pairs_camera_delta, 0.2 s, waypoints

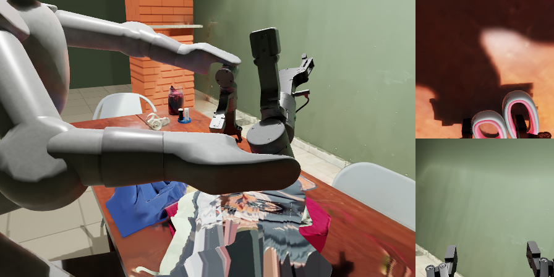R 164 -154 673, 24 -68 69, 89 -14 -44, 70. L 75 15 1143, 5 86 51, -95 -11 28, 42. Camera 438, 1 -93 -36

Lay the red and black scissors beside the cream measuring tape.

R: position x=+0 y=+0 z=+0 rotation rx=+0.0 ry=+0.1 rz=+0.0 grip=+1 | L: position x=-2 y=-28 z=-10 rotation rx=-0.1 ry=+0.1 rz=+0.0 grip=-21
